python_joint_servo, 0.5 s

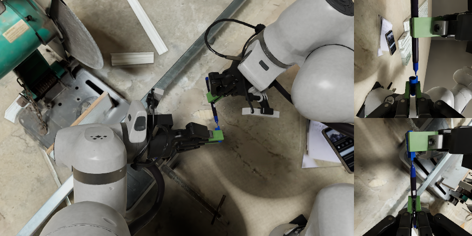R joints 54 -59 -62 -150 -28 125 -138, 415 -202 287, 18 46 -87, 33 80 50, 7. L joints -27 1 8 -140 -77 99 51, 331 -154 278, -38 -89 -26, -9 -25 96, 12. Camera 184 43 1000, 30 -19 -93, -53 -85 0
right.servo_j([0.951, -1.034, -1.089, -2.622, -0.490, 2.183, -2.415])
right.gripper.move(0.007)
left.servo_j([-0.469, 0.013, 0.132, -2.437, -1.351, 1.729, 0.895])
left.gripper.move(0.012)

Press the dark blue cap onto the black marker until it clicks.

right.gripper.move(0.000)
left.servo_j([-0.472, 0.007, 0.132, -2.429, -1.347, 1.730, 0.882])
left.gripper.move(0.000)
